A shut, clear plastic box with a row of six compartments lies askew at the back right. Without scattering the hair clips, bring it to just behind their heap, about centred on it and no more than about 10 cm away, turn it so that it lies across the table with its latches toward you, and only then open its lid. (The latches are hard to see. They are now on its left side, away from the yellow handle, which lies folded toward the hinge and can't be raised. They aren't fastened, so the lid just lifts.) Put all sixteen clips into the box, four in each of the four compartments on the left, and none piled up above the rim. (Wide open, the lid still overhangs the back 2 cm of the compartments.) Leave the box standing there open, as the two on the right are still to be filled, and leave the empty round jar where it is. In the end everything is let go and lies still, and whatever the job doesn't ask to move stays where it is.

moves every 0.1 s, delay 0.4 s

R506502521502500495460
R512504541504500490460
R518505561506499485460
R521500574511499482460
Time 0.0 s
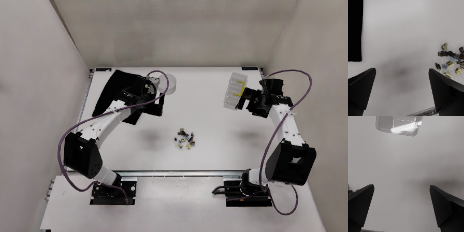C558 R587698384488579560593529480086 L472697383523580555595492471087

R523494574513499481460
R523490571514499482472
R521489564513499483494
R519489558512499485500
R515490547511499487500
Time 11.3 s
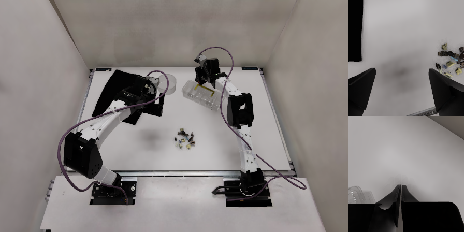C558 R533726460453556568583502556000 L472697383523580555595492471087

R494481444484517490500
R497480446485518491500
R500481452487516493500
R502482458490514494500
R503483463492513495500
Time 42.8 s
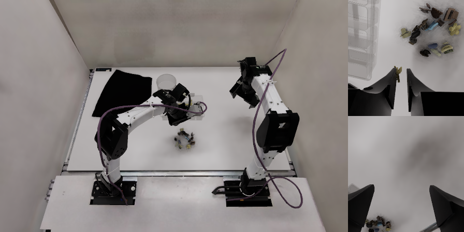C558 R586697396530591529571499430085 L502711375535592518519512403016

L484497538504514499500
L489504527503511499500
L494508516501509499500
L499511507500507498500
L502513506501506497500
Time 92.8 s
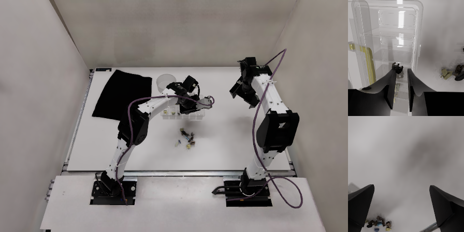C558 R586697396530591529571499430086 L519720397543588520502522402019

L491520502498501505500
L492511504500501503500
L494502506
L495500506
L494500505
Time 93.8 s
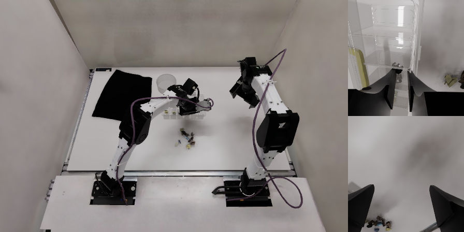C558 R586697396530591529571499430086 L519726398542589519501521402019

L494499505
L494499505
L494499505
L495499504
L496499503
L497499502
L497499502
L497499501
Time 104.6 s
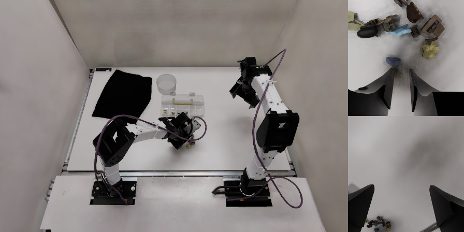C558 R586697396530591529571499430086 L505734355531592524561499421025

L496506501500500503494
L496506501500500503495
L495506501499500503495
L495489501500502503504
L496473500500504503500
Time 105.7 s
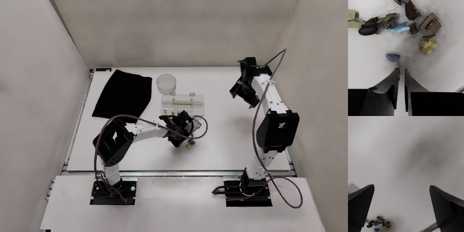C558 R586697396530591529571499430086 L505732354530593522561499421009

L477471525500522499500
L479482527500523499500
L484489529500523498500
L486496532499523498500
L484499536499523498500
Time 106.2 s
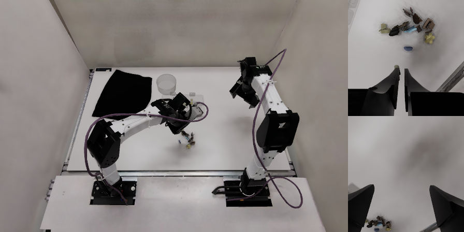C558 R586697396530591529571499430086 L503710364537590522547502412009

L484497537500523497500
L486495535500523496500
L485494534500522496500
L485495534499521496500
L484496532499519496500
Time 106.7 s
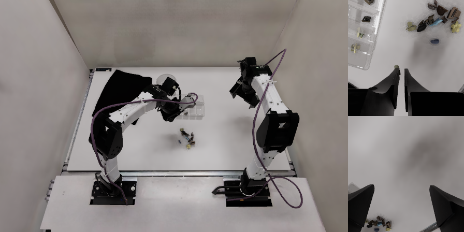C558 R586697396530591529571499430086 L496708379541590515529503404009

L487504522498516496500
L490511510497513497500
L496516499497510497500
L501516496497507496500
L503520495498505496500
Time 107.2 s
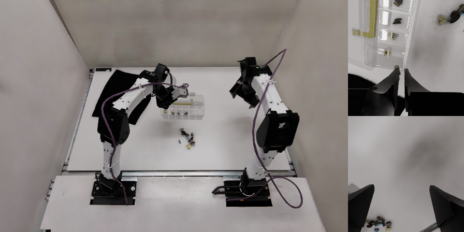C558 R586697396530591529571499430086 L490708397545589510511505401009

L504523495498504496500
L504518497499504496500
L505513499500504496500
L506511499500503495500
L506513497499503496500
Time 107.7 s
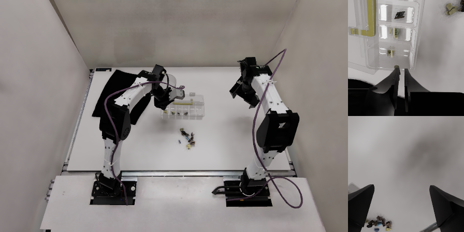C558 R586697396530591529571499430086 L487715398545589505505503400009

L505512496499503496500
L504512496498503497500
L503515495498502497500
L502517494497502498500
L501518493497502499500
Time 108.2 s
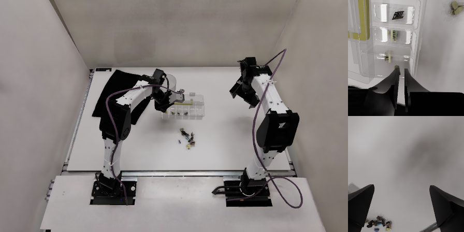C558 R586697396530591529571499430086 L488720398546589505504504400009

L500515492496502500500
L501508495498502499500
L501505496
L501504496
L501503496
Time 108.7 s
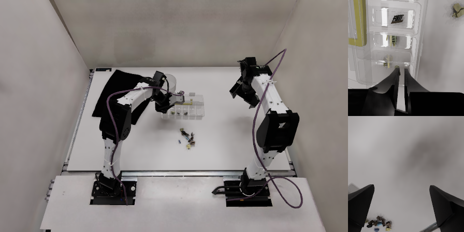C558 R586697396530591529571499430086 L488724398548588505504504400009

L501502496
L501502496
L501502496
L501502496
L501502496
L501502496
L501502496
L501502496
L501502496
L501502496
L500502496
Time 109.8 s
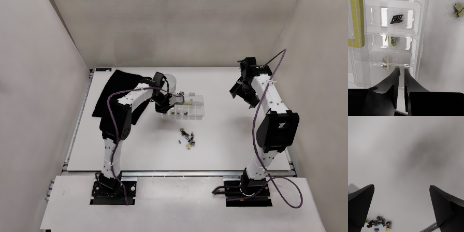C558 R586697396530591529571499430086 L489725398548588505503504400009

L499501496
L499501497
L499500498
hold
hold
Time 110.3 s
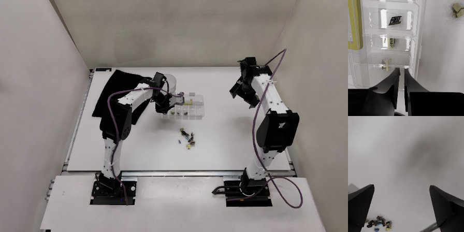C558 R586697396530591529571499430086 L489725398549587504502504400009

hold
hold
hold
L499499499499499500514
L499499499499499500506
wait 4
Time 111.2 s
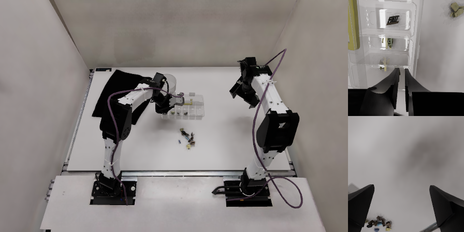C558 R586697396530591529571499430086 L489725397549587503502503400014

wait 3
L501480501500500500500
L502461502500501500500
L505445498501503500520
L508439493502505500520
L514461467500511503515
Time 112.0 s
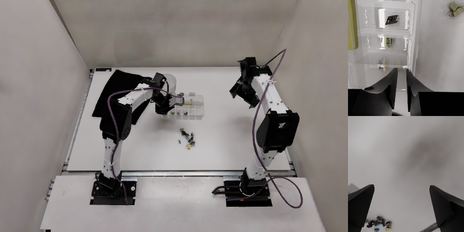C558 R586697396530591529571499430086 L489725397549587503502502400015

L522478445499517505500
L529489430500522506500
L529489427502524506500
L526490434505524505500
L523492440506523505500
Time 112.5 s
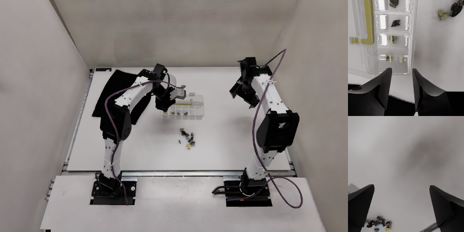C558 R586697396530591529571499430086 L491712395548588500498502400034

L517505451506520505500
L515516460506518505500
L508521476507514504500
L506520491508511501500
L505512503509507499500
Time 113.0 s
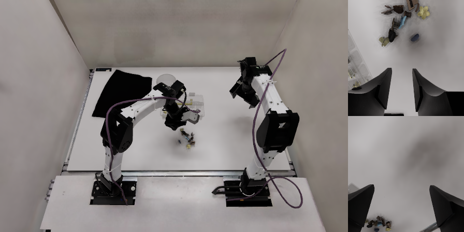C558 R586697396530591529571499430086 L503712369541590484471496404034

L505506509509504497500
L505502510508503497500
L504500509508503498500
L504497508507503498500
L503497507507502499500
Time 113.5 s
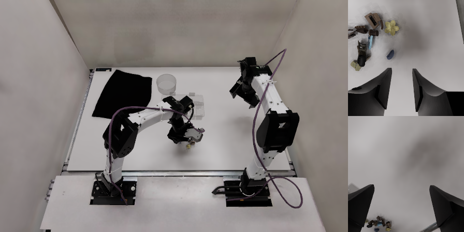C558 R586697396530591529571499430086 L506722354532592476455492411034

L502496506506502499500
L501496506506502500500
L501496505506502500500
L501496505506502500500
L501496505506502499500
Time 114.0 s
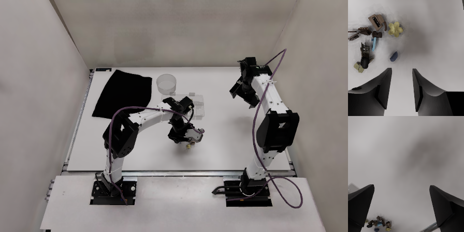C558 R586697396530591529571499430086 L507723355533592477455494411034

L502496505505502499500
L502496505505502499500
L502495505505502499500
L502495505506502499500
L502495505506502499500
L502495505505502499500
L502495505505502499500
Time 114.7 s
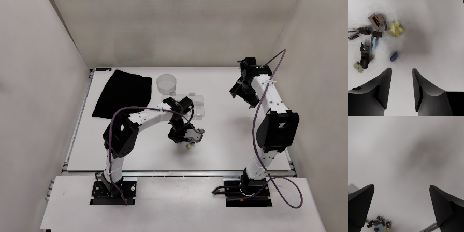C558 R586697396530591529571499430086 L507723355533592478455494411034

L502495505505502499500
L502495505505502499500
L502495505505502499500
L502495505505502499500
L502495505505502499500
L502495504505502499500
L501495503504501499500
L501495502503501499500
L500495502
L500495501
L500495501
L502504501
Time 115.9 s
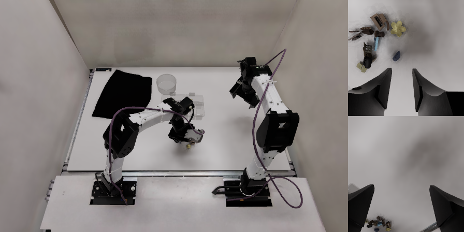C558 R586697396530591529571499430086 L507723356532592480453497412034

L503513502
L502513502
L502517502
L503518502
L502521501
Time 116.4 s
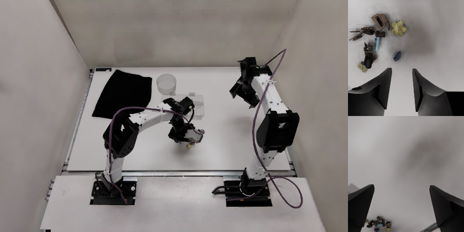C558 R586697396530591529571499430086 L507724356533592480453498412034

L501517501
L501517501
L501517501
L500519501
L499520500
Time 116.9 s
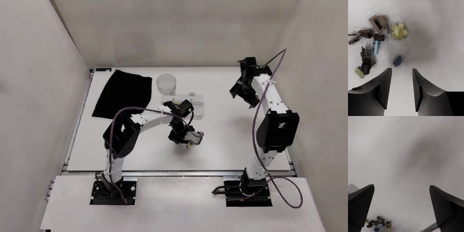C558 R586697396530591529571499430086 L508728356534592481453500412034

L499520500
L499519500
L500517500
L499514500
L499511500
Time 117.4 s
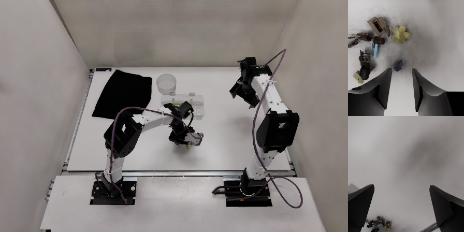C558 R586697396530591529571499430086 L508731357535592482453500412034

L498510499
L498510499
L498510499
L498510499
L498510498
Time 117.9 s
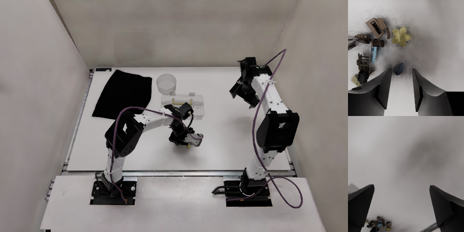C558 R586697396530591529571499430086 L508733357535592482453501412034

L498510499
L498510498
L498510498
L498510498
L498510498
L498510498499500503500
L498509498
L498506499
L498506499
L498506499499499502494
L498506499499499502494
L498506499499499502488
L499506501500499501488
L499506501500499501488
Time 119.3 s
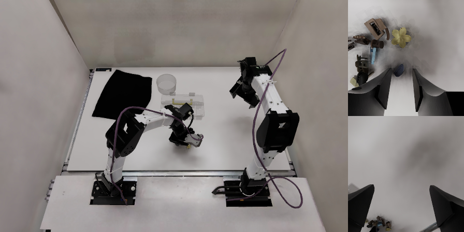C558 R586697396530591529571499430086 L508734357534592482453500412034

L499506501500499501488
L499506501500499501489
L499506501500499501494
L499506501500499501494
L499489502500498501494
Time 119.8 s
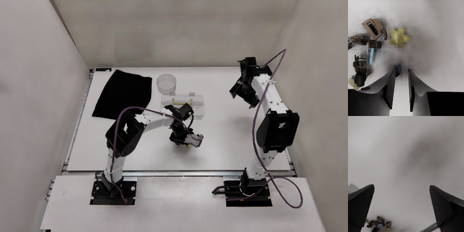C558 R586697396530591529571499430086 L508734356534592481453499412020

L499471502500497500504
L499454502500496500500
L501437502501495499500
L499423510502489496500
L494415515502484495500
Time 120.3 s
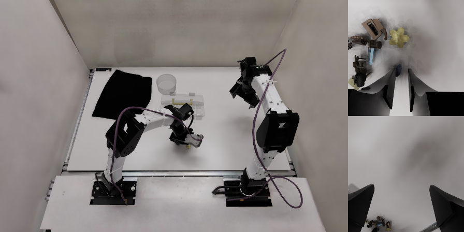C558 R586697396530591529571499430086 L508734356534592481453499412020

L488428526502481494500
L482446535501480495500
L477465541500481496500
L482475528499486497500
L487483529499488497500
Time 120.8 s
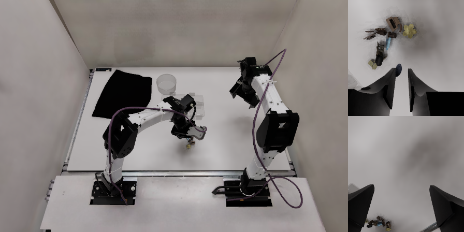C558 R586697396530591529571499430086 L510718360537592486459503409020

L490489531498489497500
L489492540499488496500
L490491533499489496500
L488489534499489495500
L492486535500489494500
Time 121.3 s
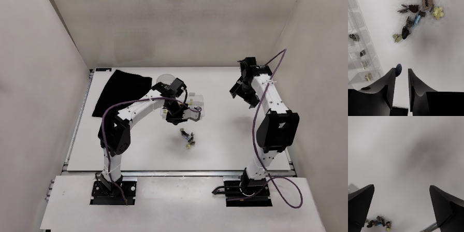C558 R586697396530591529571499430086 L504708374543590496476507403020

L492486543501488493500
L493488532500490494500
L492495527499491495500
L495499522499492494500
L499503517500494494500
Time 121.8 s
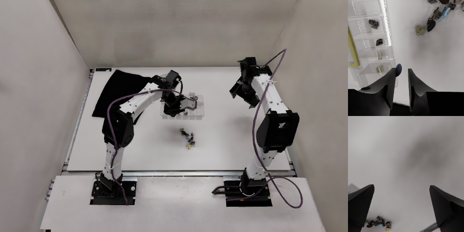C558 R586697396530591529571499430086 L501710387544590502488508401020

L502507513500496494500
L503511510501497494500
L503516506500498495500
L503513504499498496500
L504509505500498495500
